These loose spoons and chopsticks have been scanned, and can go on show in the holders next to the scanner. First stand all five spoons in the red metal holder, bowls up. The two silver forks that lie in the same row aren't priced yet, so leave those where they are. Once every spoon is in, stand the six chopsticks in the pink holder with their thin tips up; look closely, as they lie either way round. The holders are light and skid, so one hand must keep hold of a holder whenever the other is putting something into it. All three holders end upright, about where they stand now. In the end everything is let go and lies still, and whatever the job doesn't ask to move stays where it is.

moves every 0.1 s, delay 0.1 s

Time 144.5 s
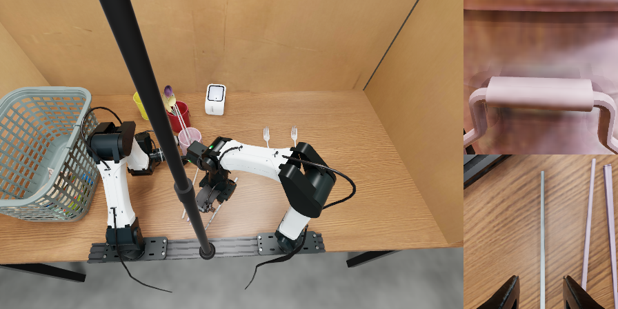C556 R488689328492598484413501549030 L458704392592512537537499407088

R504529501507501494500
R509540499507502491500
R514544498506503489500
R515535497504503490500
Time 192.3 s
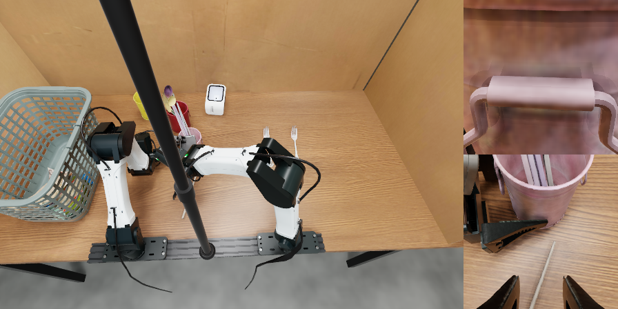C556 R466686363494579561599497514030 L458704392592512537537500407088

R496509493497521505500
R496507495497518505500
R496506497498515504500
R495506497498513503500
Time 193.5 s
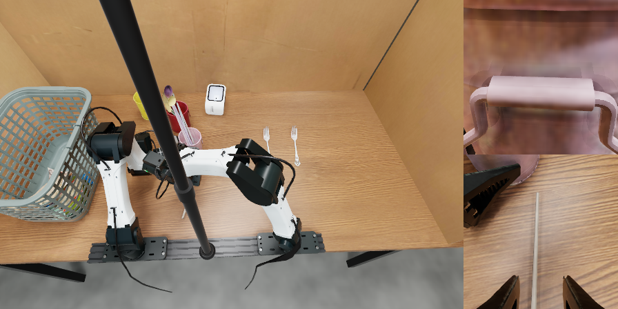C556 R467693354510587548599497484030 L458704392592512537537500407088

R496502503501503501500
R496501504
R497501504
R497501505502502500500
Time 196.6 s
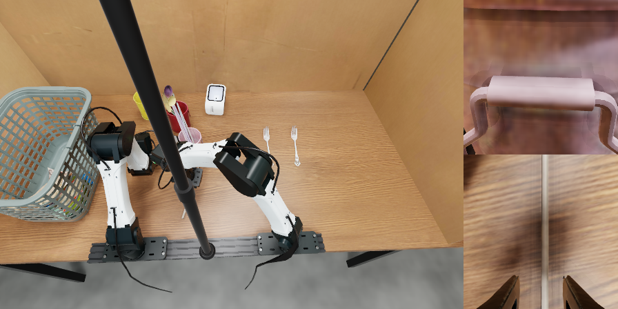C556 R464708354505598521598499482030 L459704392592512537537500407088

R509514495495500499500
R508511495495500499500
R508510496495500500500
R508509496495500500500
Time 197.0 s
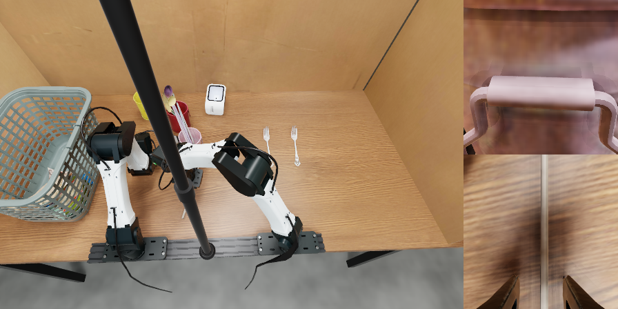C556 R465709354505598520598498482030 L459704392592512537537500407088

R508509495495500500500
R506507496496499500500
R502504497
R502504497
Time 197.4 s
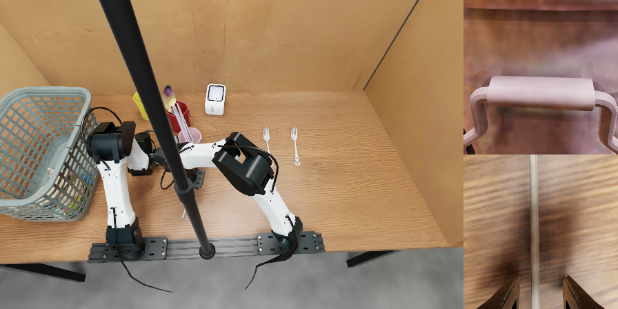C556 R466711353506598518598498482030 L459704392592512537537500407088

R502504497
R502504497
R502504497
R502504497
R502504497
R502504497
R502504497
R502504497
R502504497498500500470
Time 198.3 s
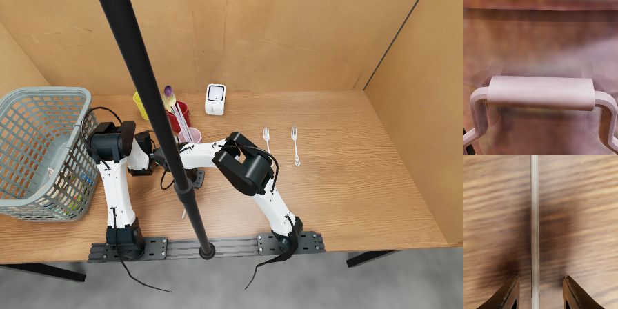C556 R466711353506598518598497482030 L459704392592512537537500407088

R502504497498500500470
R504503497499500499492
R504503497
R504503497
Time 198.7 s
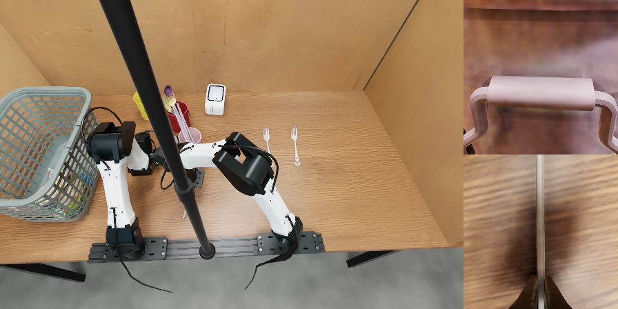C556 R465711353505598518598499482004 L459704392592512536537500407088

R504503497
R504498497
R504492497
R503479498
R502465498
R495446502
R485428509504501507497
R481436512506501510497
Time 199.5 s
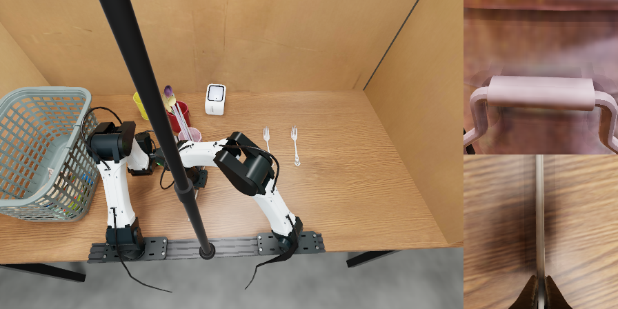C556 R471706350514598512598488483004 L459704392592512536537500407088

R482455512507501511497
R489474507505500507497
R492480506504500505497
R492480506504500505497
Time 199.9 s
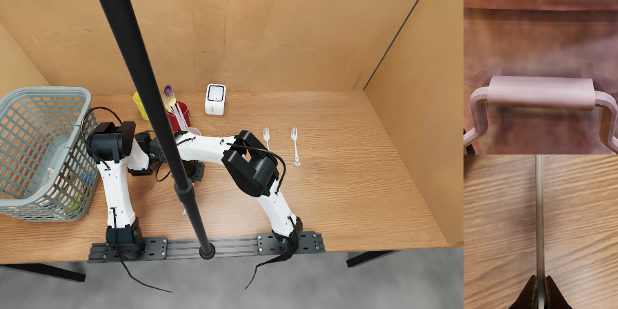C556 R468697352510599514598493482004 L459704392592512536537500407088

R492480506504501505497
R492481505503501505497
R494484504503500504497
R497491503
R499498501
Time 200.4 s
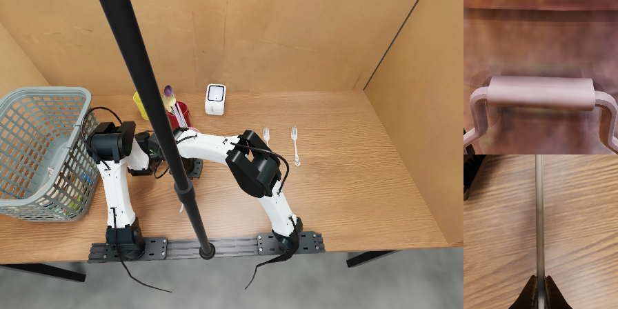C556 R466693353505598516598498482004 L459704392592512536537500407088

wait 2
R500498503502499500497
R500495506505498500497
R500486513510495501497
R501477519516492501497
R502471524520489502497
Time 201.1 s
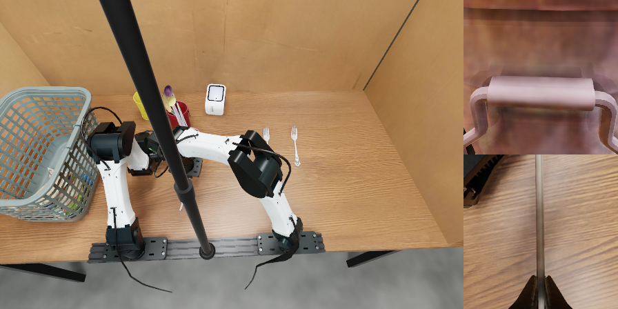C556 R465690355503598521599501484004 L459704392592512536537500407088

R506471525522488500497
R510476523522487497497
R511479524522487495497
R512480524522487494497
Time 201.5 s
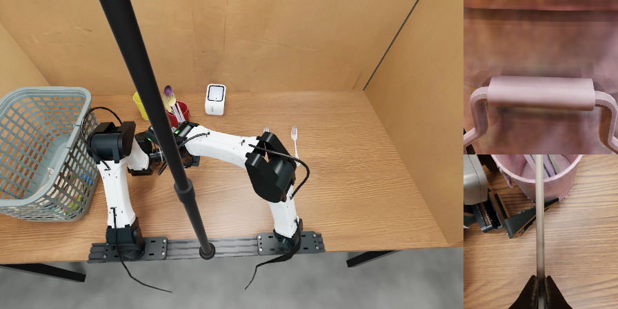C556 R462677363489590543599514497004 L459704392592512536537500407088

R513479525522488494497
R513479524522488494497
R513479524522488494497
R512481523521488493497
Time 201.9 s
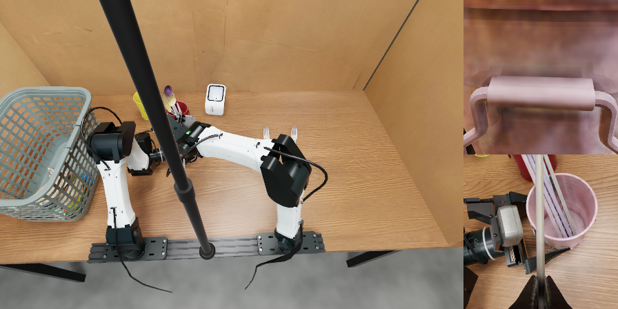C556 R461665373476573564597519515004 L459704392592512536537500407088

R512483522521488493497
R509485523520488493497
R507488523520488492497
R501492527520488492497
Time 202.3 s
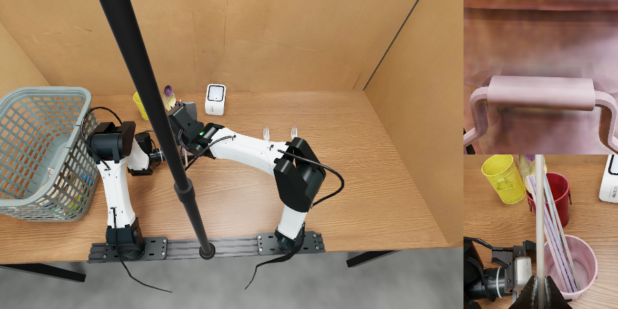C556 R461655381467555576594518528004 L459704392592512536537500407088

R495498529519488492497
R496509518511490491497
R491519519509489490497
R484523525510488492497
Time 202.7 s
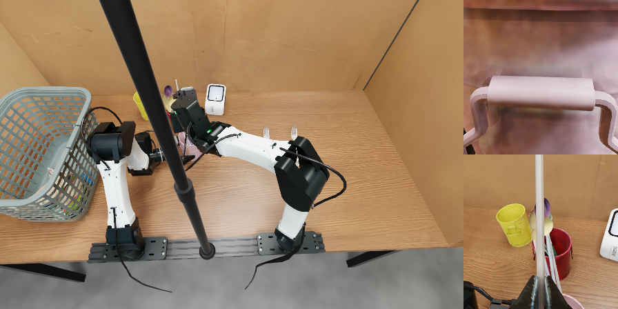C556 R460644392459533585591512539004 L459704392592512536537500407088

R485527521507489492497
R485531520507489491497
R482526522510488494497
R487539515509490494497
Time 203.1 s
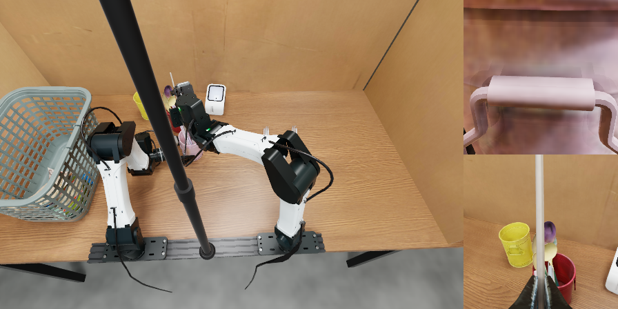C556 R456644400453522586588507546004 L459704392592512536537500407088

R492555505504491492497
R498568492499493492497
R501572488497495492497
R504567487495496493497
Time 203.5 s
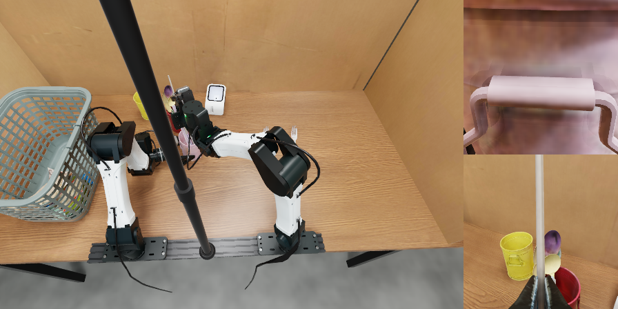C556 R455653402448512585585502552004 L459704392592512536537500407088

R503561488495497493497
R502553488496497494497
R502549489496497495497
R502547489495497494497
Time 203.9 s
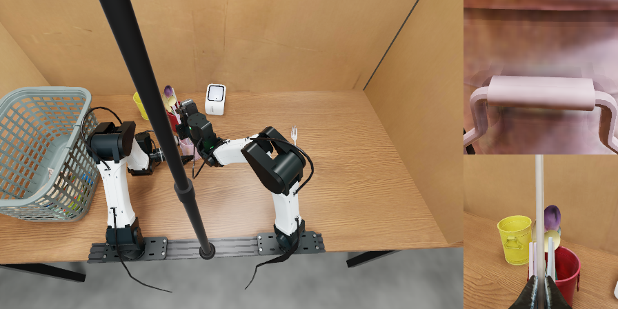C556 R456661400448513584585501552004 L459704392592512536537500407088

R501543489495498495497
R500539490496497495497
R501539490496498495497
R501542490495498494497
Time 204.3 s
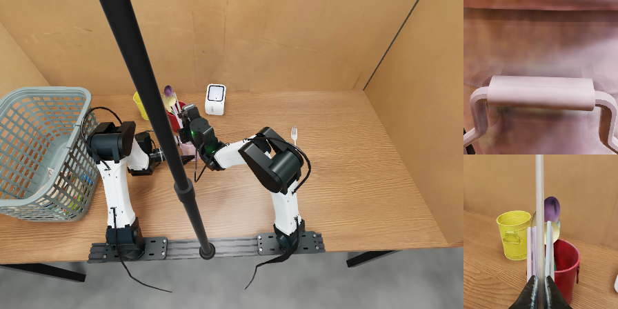C556 R457664399448512584585501552004 L458704392592512537537499407088

R501543490495498494497
R501541490495498494497
R501536491495498495497
R500532491496497495497
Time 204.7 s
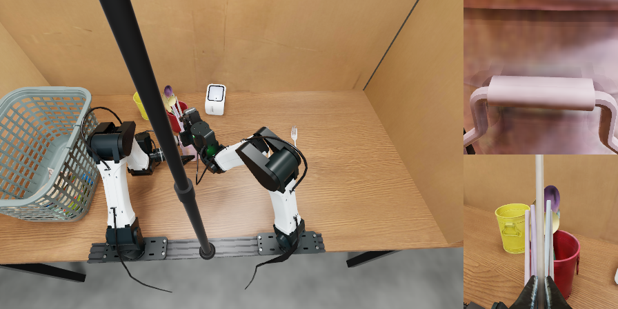C556 R458669399448514584585501552004 L458704392592512537537499407088

R499528492496497496497
R499528492496498495497
R500528492496498495497
R500528492496498495497
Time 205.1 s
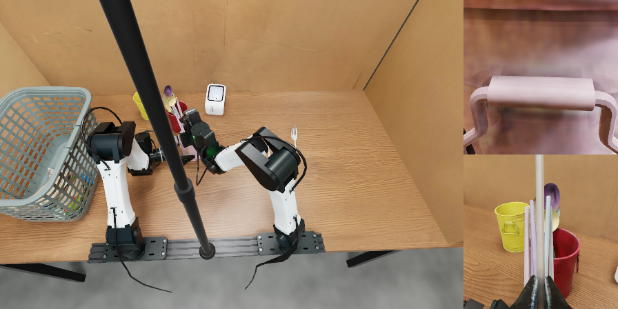C556 R458670398448514584585501552004 L458704392592512537537499407088

R499524493497498496497
R498513495498498498497
R497504496
R497500497
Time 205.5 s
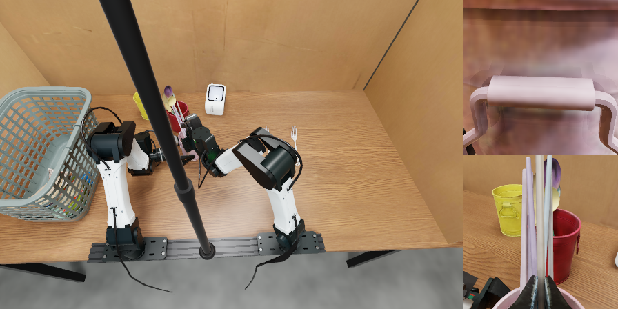C556 R459676397448519583585499553004 L458704392592512537537499407088

R498500498
hold
hold
hold
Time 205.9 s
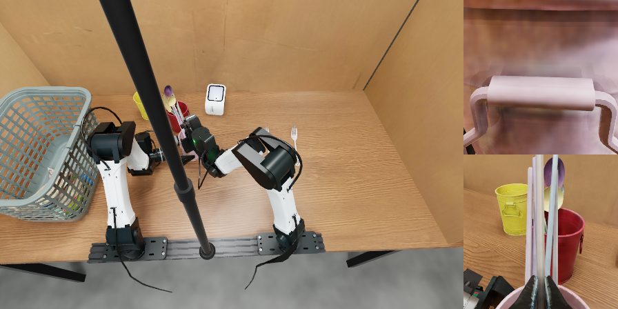C556 R458676397447519583584499554004 L458704392592512537537499407088

R500499500500500500517
R500499500500500500517
R500499500500500500511
hold
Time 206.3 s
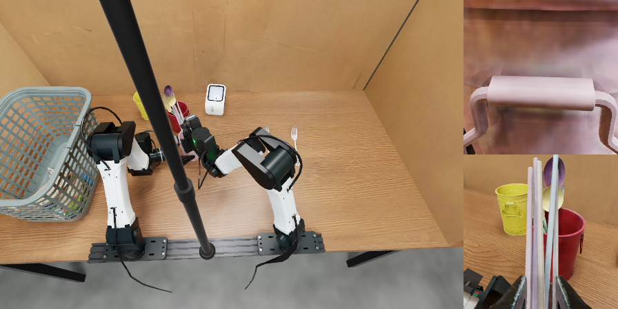C556 R458676397447519583584499554020 L458704392592512537537499407088

hold
hold
R503494495
R506490490498500499500
R512481480497500498514
